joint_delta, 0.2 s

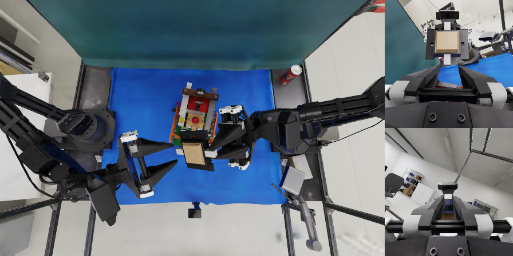R joints 6 -11 34 -27 -60 -2, -124 -40 457, -47 72 51, 86 24 45, 14. L joints -41 -12 19 86 56 -66, -131 57 411, 30 -95 -9, -86 -22 -46, 36. Camera -147 15 801, 21 -2 -98, 2 -100 2

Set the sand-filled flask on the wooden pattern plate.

R500500500500500500486 L518507486502485500501
